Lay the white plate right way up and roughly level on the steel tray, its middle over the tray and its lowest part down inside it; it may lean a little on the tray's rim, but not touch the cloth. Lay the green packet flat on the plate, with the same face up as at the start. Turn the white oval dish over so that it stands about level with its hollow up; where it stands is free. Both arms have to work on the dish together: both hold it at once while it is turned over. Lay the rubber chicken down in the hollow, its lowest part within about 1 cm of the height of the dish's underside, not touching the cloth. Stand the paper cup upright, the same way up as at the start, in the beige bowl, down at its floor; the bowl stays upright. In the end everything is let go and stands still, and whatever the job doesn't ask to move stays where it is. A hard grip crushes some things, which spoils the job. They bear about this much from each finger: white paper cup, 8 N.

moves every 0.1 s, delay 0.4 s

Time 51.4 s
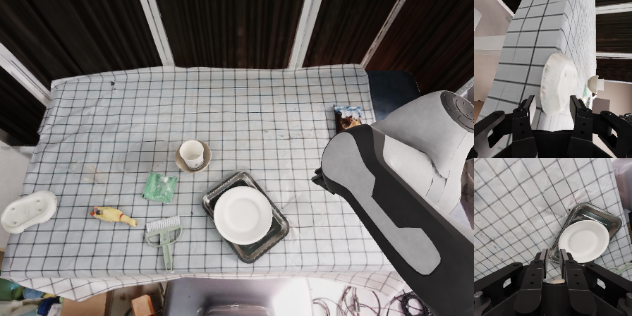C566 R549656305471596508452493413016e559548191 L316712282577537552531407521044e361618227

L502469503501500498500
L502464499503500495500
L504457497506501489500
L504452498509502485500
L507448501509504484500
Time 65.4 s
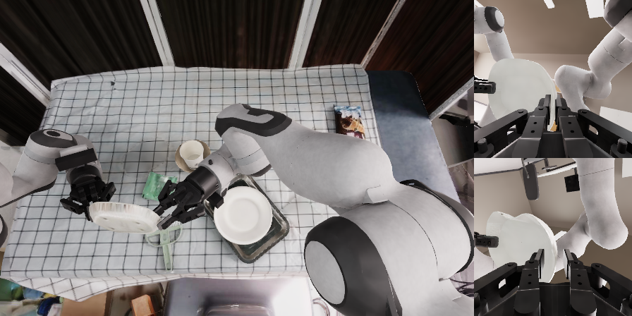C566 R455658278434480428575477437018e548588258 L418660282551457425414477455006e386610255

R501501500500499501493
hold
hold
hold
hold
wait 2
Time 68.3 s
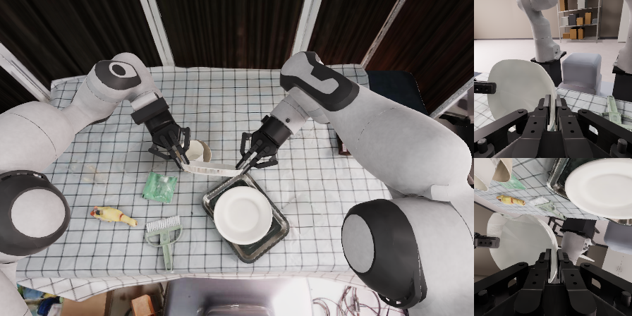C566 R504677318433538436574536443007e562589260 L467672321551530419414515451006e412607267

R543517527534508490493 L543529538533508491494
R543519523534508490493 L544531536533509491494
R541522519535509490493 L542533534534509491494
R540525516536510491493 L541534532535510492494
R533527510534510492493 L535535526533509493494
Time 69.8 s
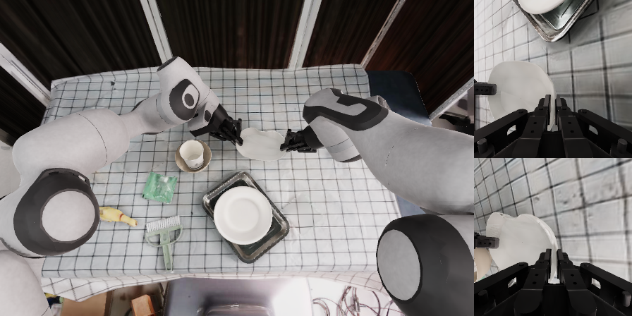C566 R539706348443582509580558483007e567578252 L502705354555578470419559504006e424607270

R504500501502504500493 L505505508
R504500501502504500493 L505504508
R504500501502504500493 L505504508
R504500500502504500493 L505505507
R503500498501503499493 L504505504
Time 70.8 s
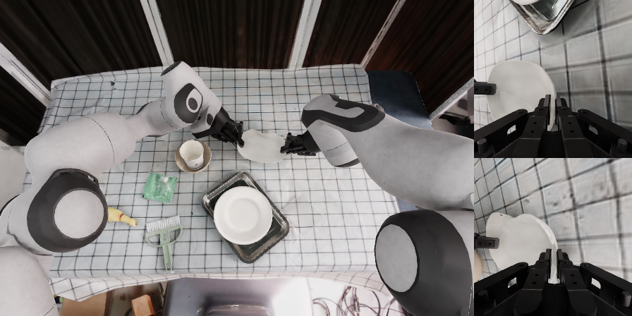C566 R540710349444582513580557482007e568580253 L503710355554579471419559507006e425611271

R499496498 L499498500
R499496498
R499496498
R499496498499500500517 L500499500500499500518
R499496498499500500517 L500499500500499500518
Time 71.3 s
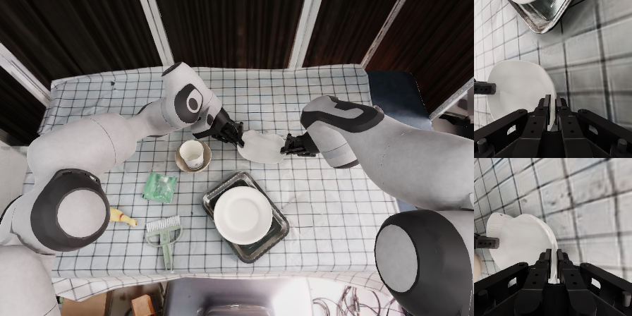C566 R540711348444582513580557482007e568580253 L503710355555578470419559507006e426612271

R499497497499500500517 L500500500500499500518
R501499498499500500509 L500500499500500500508
R502501499
R503503500
R503504501 L500502498
R503504502 L500502498
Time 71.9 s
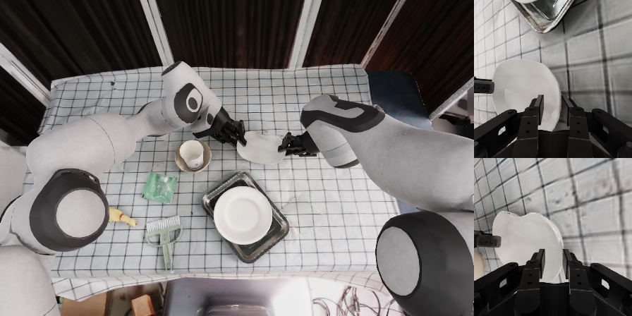C566 R539709348444582513580558482024e568579253 L503710355555578470419559506024e425612271

R503503502 L500502498
R502503502 L500502498
R501503502 L500502498
R500503502 L500502498
R499503502 L500502498
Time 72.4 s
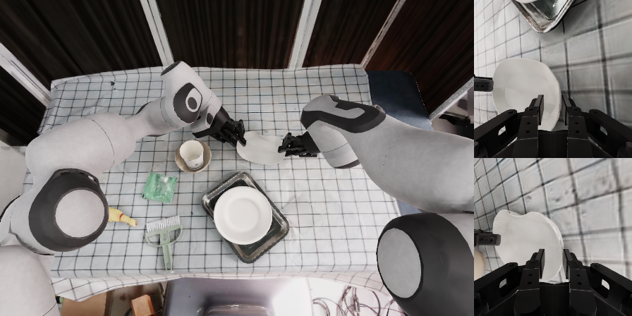C566 R539709347444582513580558482024e568578252 L503709355555578470419559506024e425612271

R503496501 L496494501
R507489500 L491487503
R513478499 L486477505
R518467498 L481467508
R523453495500501500500 L479453502
R527444491500502500500 L481442496499500500500
R536440481497506498500 L476431483497496504500
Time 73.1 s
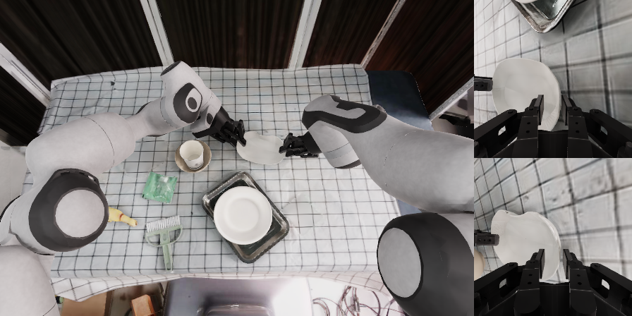C566 R540709347444582512580557481024e568578252 L503709355555578470419559506024e425611271

R544441471494509496500 L471425470495491508500
R549449462491512495500 L459428457492485512500
R551456457490514494500 L449433448491482515500
R547467458490514494500 L439445443491479517500
R543475460491514495500 L434455442492477518500
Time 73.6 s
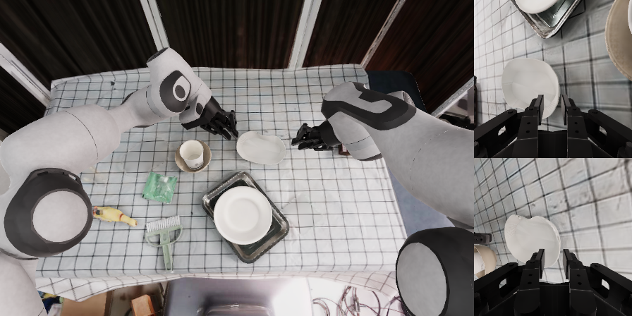C566 R550695347445582513579557477024e569571245 L495697357554580472418557505024e421603268

R534482466492513495500 L432466442493475518500
R528487470493512496500 L431474444494473518500
R518490477494510496500 L430481445495472518500
R510492483495508497500 L430485446496472518500
R504494488497505498500 L431489448497472517500
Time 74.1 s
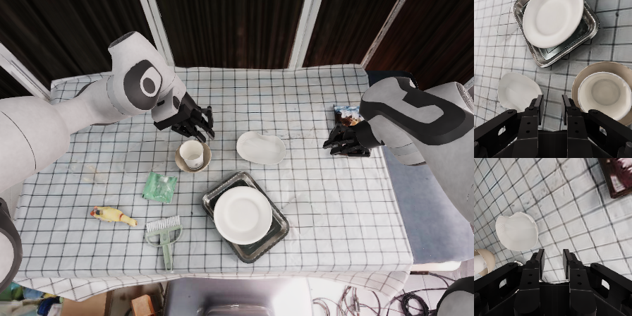C566 R570681336453588511577547457024e570561233 L476678344544586475411541482024e416578252

R500495491 L432492449498472517500
R498495492 L433496450500471516500
R498495493 L434498451500470516500
R498495493 L435502453501470515500
R499495494 L435505454502469515500
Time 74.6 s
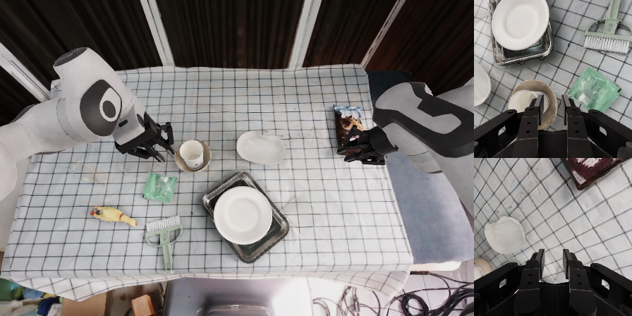C566 R577679331457590509573540445024e570559229 L448675327531593480414519452024e420560232

R499496496 L437510456503469515500
R499497498 L438513458504470515500
L444516462504472514500
L450518467504473513500
R500502502 L461518474504477511500
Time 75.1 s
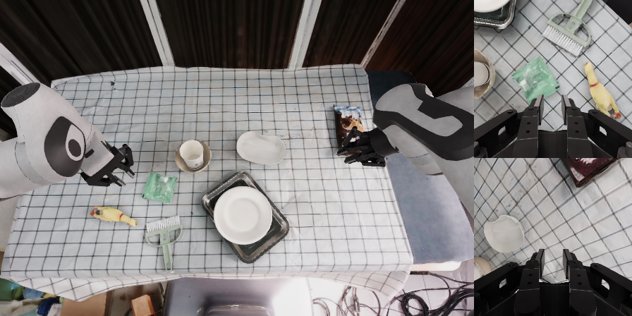C566 R576679329458590509573540444024e570558227 L421678311518598489434504425024e426553218

R500503502 L470518480503480510500
R500503503 L482514488502486507500
R500502503 L490512494502491504500
R500502503 L495507499501495502500
R500502502 L497504502501497501500
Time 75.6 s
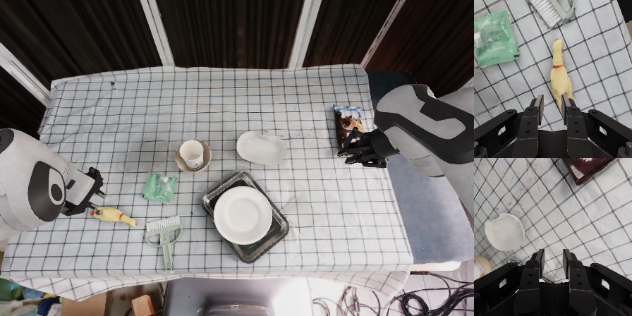C566 R576678328458590509573540444024e569557226 L401687299505600497461499408024e427551213

R500502502 L497502503501497500500
R500502502 L498501504
R500502502 L498501503
R500502502 L498501503
R501502501 L498501503
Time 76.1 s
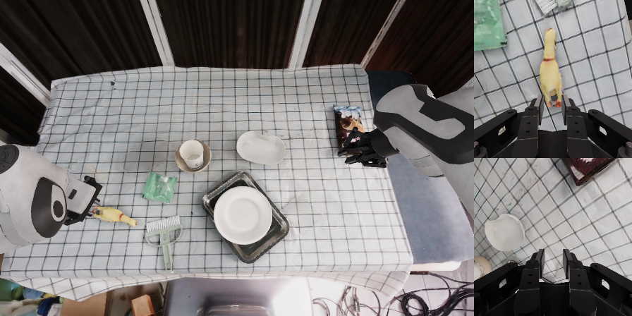C566 R576678328458590510573540445024e569557226 L398691295501600498468499405024e426551213

R501502501 L499501502
R501502501 L499500502
R501501501 L500500502
L500499502
L500499502
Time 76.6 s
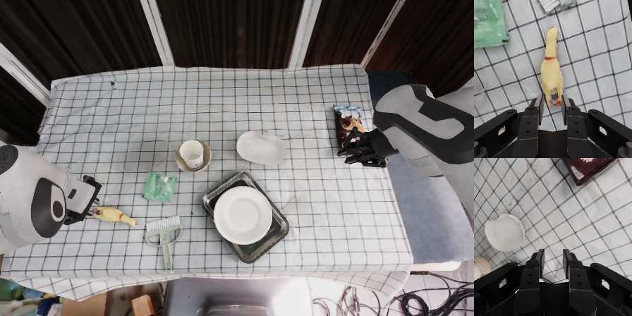C566 R576678328458590510573540444024e569557226 L397691296501600499470499405024e426551213

R501499502 L500499502
R501499502
hold
hold
hold
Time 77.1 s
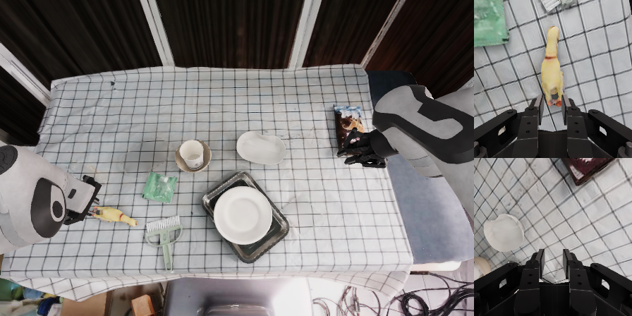C566 R576678328458590510573540444024e569558226 L397691296501600499470500405024e426551213

hold
hold
hold
hold
hold
hold
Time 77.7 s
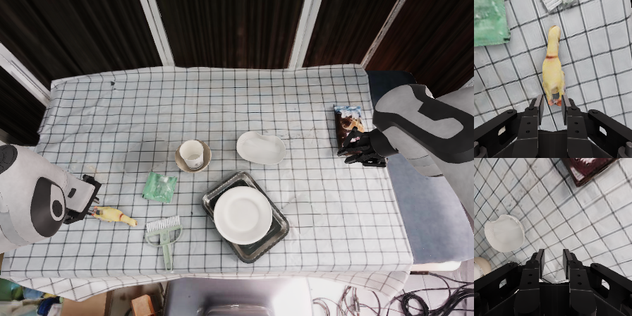C566 R576678329458590510573540444024e569558226 L397691296501600499470500405024e425551213

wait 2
L503505499499500500540
L506511498499501500540
L510522498499501500540
L513532498500502500533
L513538499501502499521
L513541499501502499509
L509538498
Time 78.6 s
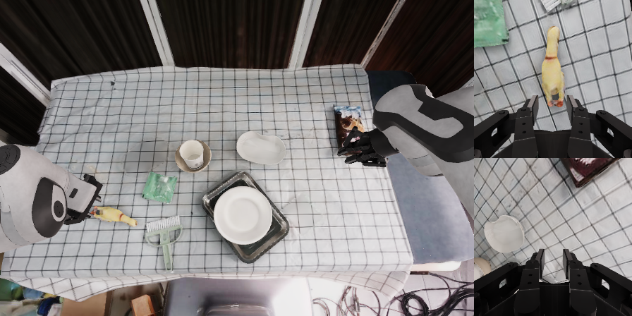C566 R577678329458590510573540444024e569558227 L398692296501600498469499405043e424552214

L506534498
L503527500502501499500
L502521501
L500515503
L500511503
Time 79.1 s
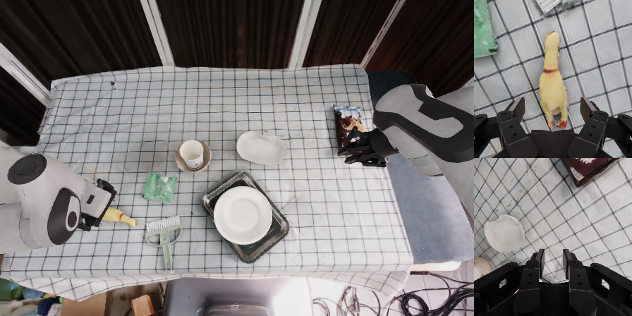C566 R577678329458590510573540444024e569558227 L401704295501600497467497406070e417555222

L500506504
L500503504
L500501504
L499500503
L499500503
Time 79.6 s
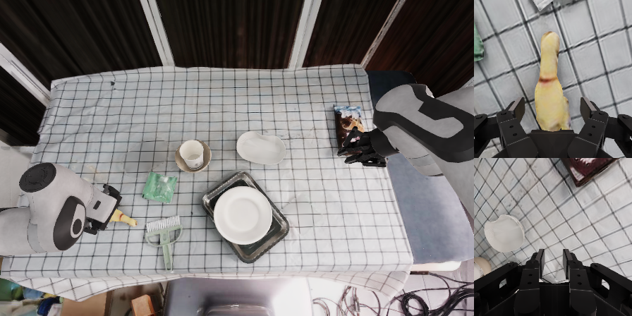C566 R577678329458590510573540444024e569558227 L402712294502600497466498406070e413559227

hold
hold
hold
hold
hold
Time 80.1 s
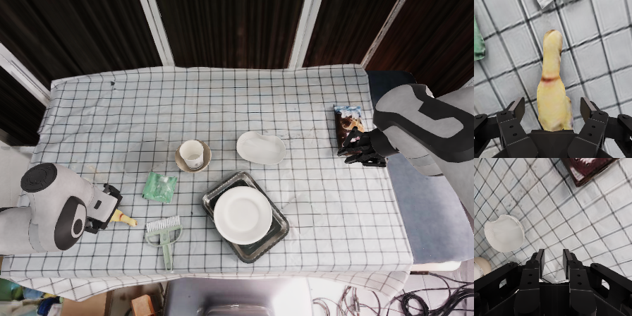C566 R577678329458590510573540444024e569558227 L402712295502600498466499406070e413559227

hold
L500500498500500500460
L500500499500500500460
L500500499500500500460
L500500499500500500460
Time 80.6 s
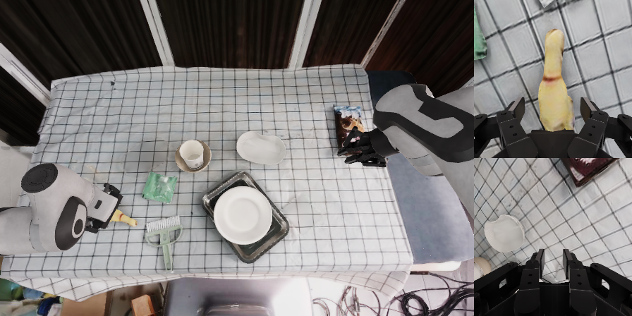C566 R577678329458590510573540444024e569558227 L402712296501600499466499406070e413559228

L500500499500500500461
L501500498500500500467
L501500498500500500467
L501500498500500500467
hold
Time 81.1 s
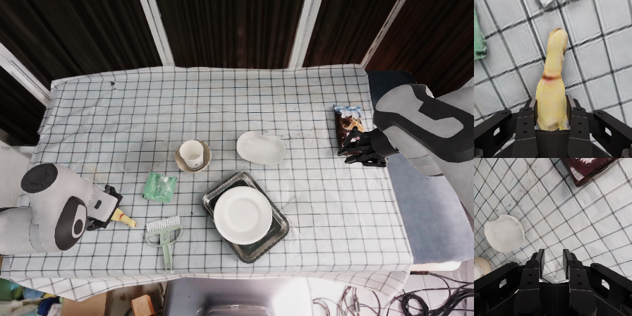C566 R577678329458590510573540444024e569558227 L402712296501600499466499406033e413559228

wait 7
L500490499
L500481499
L502472499
L503463500
L515454502
L527448504
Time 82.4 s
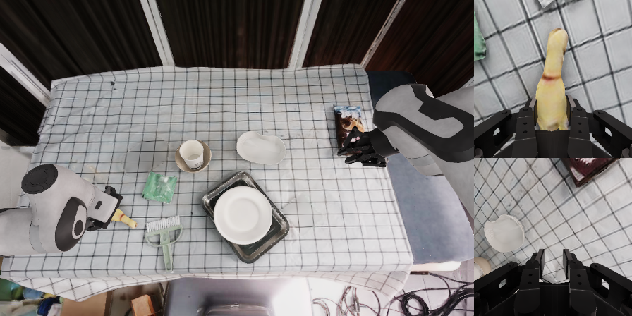C566 R577678329458590510573540444024e569558227 L402712295501600499466500406033e414559227

L545446510
L557445515500500501490
L566450521
L571454526
L574460532500498500490
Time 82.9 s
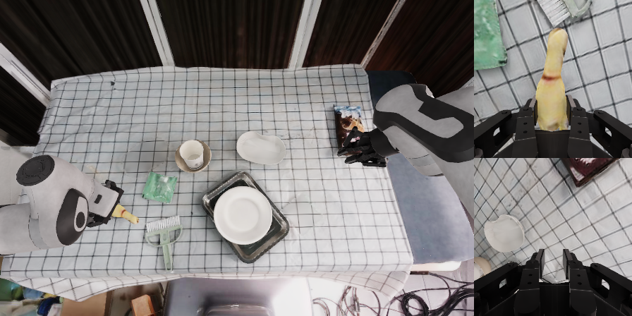C566 R577678329458590510573540444024e569558227 L408702297502600499467500406033e420555221

L575465536499497499490
L576470540499497498490
L575474542499497498490
L575481545499498498490
L577487547498498497490
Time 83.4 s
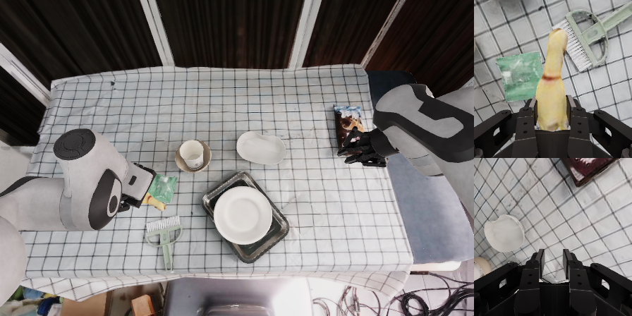C566 R577678329458590510573540444024e569558227 L432687305499600500467499406033e433551214

L578493549497498496490
L579497550497498496490
L579500552497498496490
L579502552497498497490
L578506553496498498490
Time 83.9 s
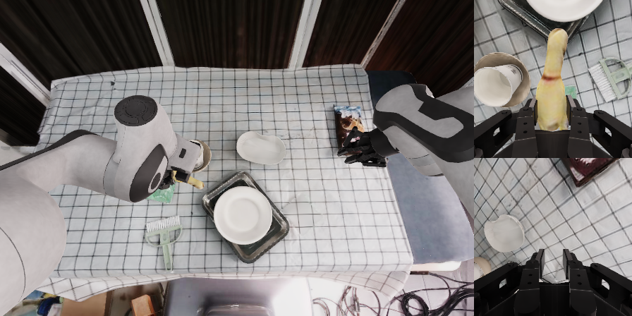C566 R577678329458590510573540444024e569558227 L459678317498600502471501404033e436553219

L577509553496498498490
L575514553497497498490
L574518553497497498490
L565524549498497499490
L558528545498498499490
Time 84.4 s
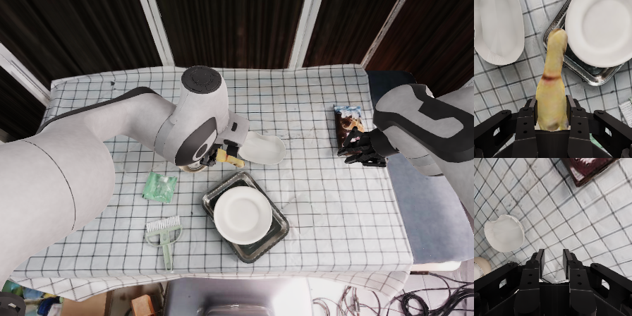C566 R577678329458590510573540444024e569558227 L486678332499600501473501404033e436562237

L543530536
L532530529
L519524522
L511517516
L506506512
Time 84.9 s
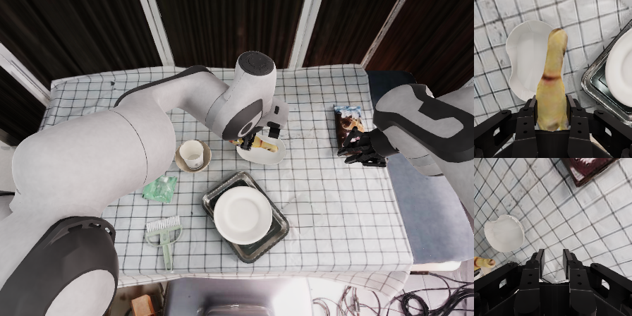C566 R577678329458590510573540444024e569558227 L510686346500600500476500403033e445578254

L505498510
L505493508
L505492507
L505492506
L504493506
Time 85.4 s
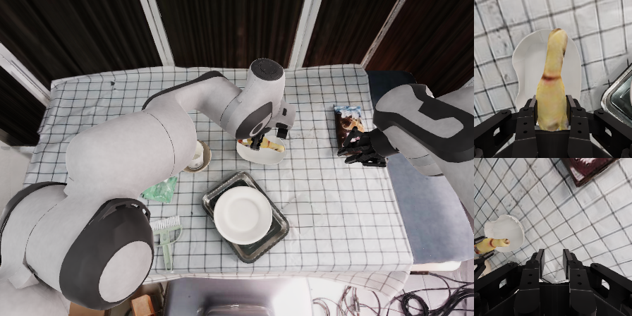C566 R577678329458590510573540444024e569558227 L515697351501600499476499403033e450589261

L504494505
L503497504
L502500502
L501502500
L500503499
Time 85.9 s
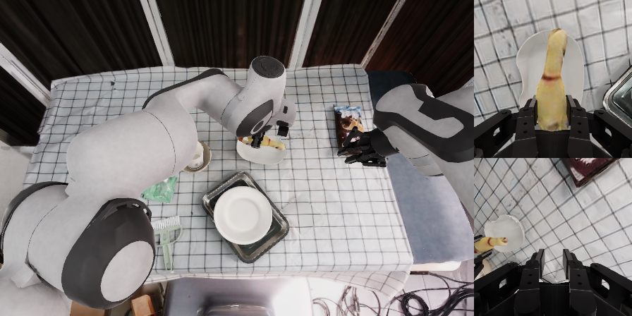C566 R577678329458590510573540444024e569558227 L516695352501600499477500403033e451589261

hold
hold
hold
L500498500
L500498500
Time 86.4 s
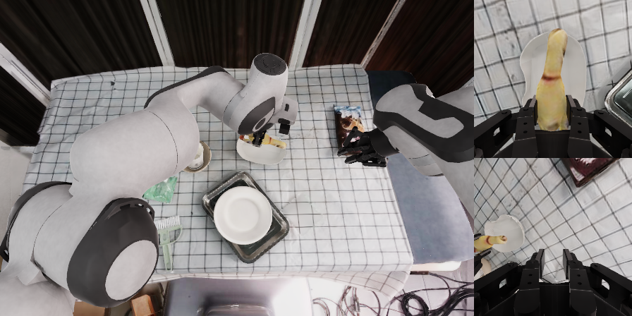C566 R577678329458590510573540445024e569558227 L517695353501600499477499403033e451590261

L500498499
hold
hold
L499511499
L498521499
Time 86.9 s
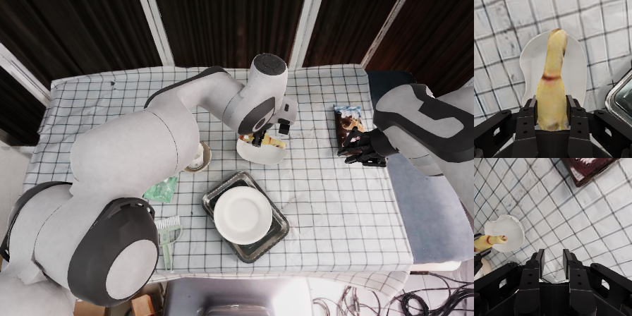C566 R577678329458590510573540445024e569558227 L517695353501600499476499403033e451591262

L498524499
L500529500
L501528500
L502525500
L502520501
L502516502
L502514502
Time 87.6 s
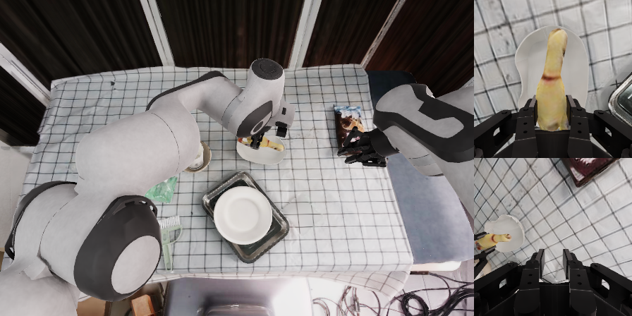C566 R577678329458590510573540445024e569558227 L515701353500600498477498403033e451593263

L502513503
L502513503
L501514503
L501511504
L502508504
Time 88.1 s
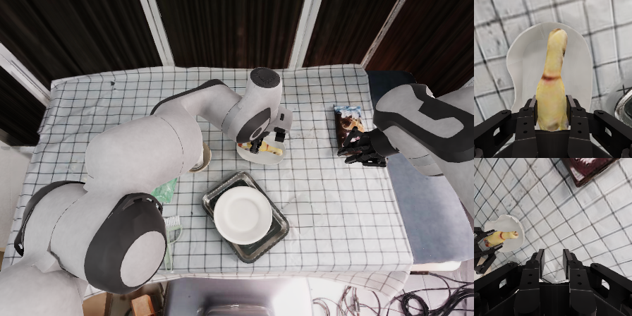C566 R577678329458590510573540445024e569558227 L515707352501600497477498403033e452595264

L502506504
L502504504
L502504504
L502504504
L501504504
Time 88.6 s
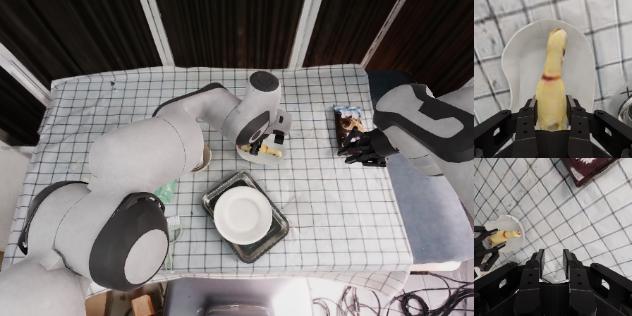C566 R577678329458590510573540445024e569558227 L515709352501600497477497403033e452597264

L501503503
L500502502
L500501502
hold
hold
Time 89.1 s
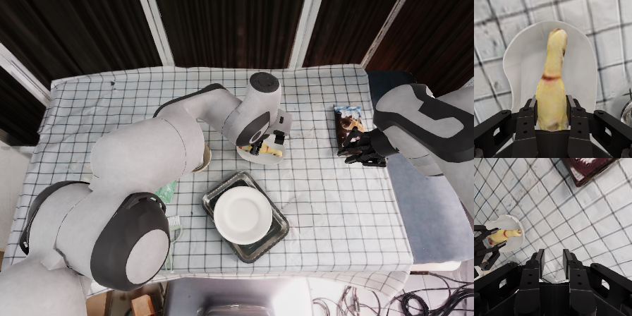C566 R577678329458590510573540445024e569558227 L516710352501600498476499403033e452597265

hold
hold
hold
L500500499500499500519
L500500499499499500519
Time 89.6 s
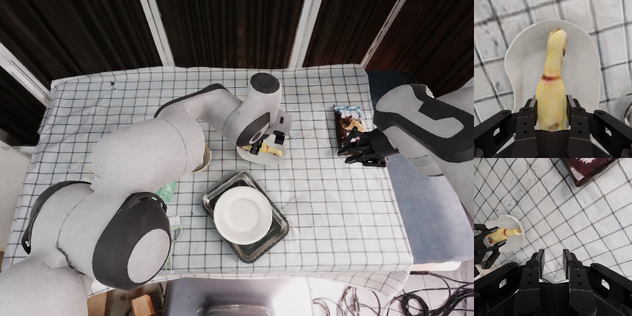C566 R576678329458590510573540444024e569558227 L516710353501600499476499403033e453598265

L500500499499499500519
L500500499499499500513
hold
hold
hold
hold
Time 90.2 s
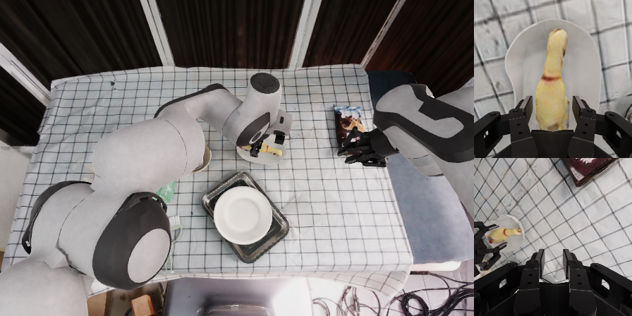C566 R576678329458590510573540444024e569558227 L516710353501600499477499403051e453598265

hold
hold
hold
hold
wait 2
L501491499
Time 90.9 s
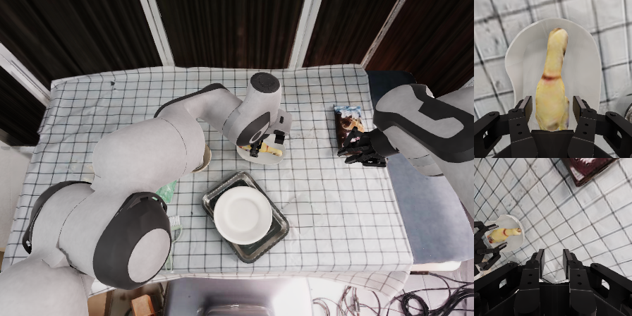C566 R576678329458590510573540444024e569558227 L516710353501600499477499403052e453598265

L501482499
L500469499
L499458498
L487446493497499499500
L476438488494497499500
L456438481489495498500
L441442475485494498500
L428453469483493497500
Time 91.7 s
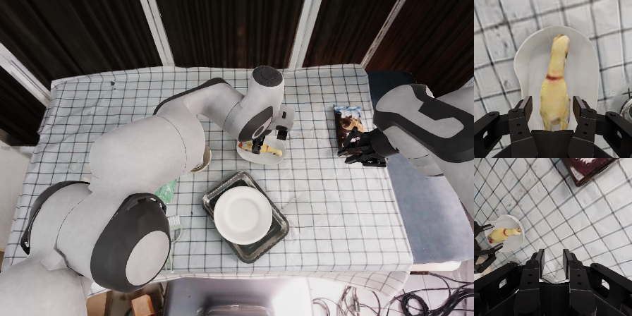C566 R576678329458590510573540444024e569558227 L517704354501600498478499402052e452596264

L423462465483493497500
L421470463483493498500
L422475461483493498500
L423480460483493499500
L424483461483493499500
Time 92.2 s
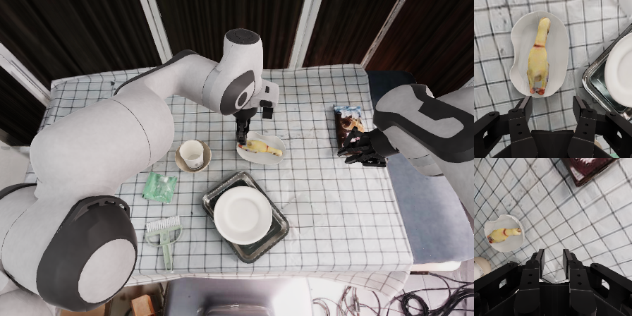C566 R576678329458590510573540444024e569558227 L502684350504598483488484402052e444585260

L423488461483492500500
L423492463483492500500
L423498464482492500500
L423503465482492500500
L428512468482492500500
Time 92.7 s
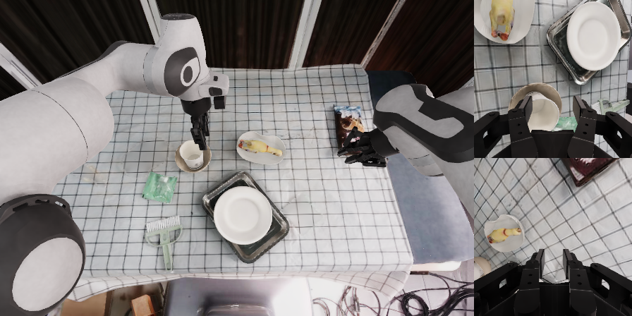C566 R576678329458590510573540444024e569558227 L473676340509592462498462408052e432578256

L432520473482492500500
L446531480484493499500
L458539487485494499500
L473541495489496498500
L483540499492498498500
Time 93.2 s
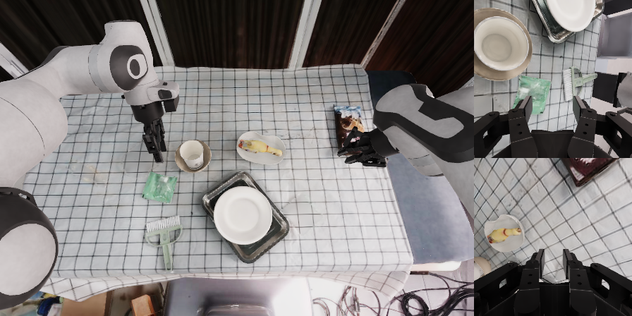C566 R576678329458590510573540444024e569558227 L443677328512581442510441420052e423579255

L491531503496500498500
L494522503
L495510503
L494503502
L494499502
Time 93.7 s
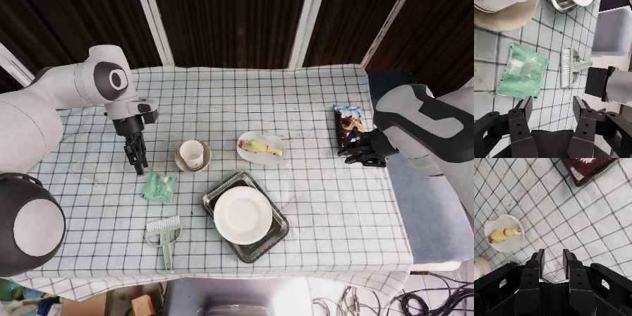C566 R576678329458590510573540444024e569558227 L429690323517570431516429431052e418589261

L493498501
L493499500
L493499499
L494500498
L495500498
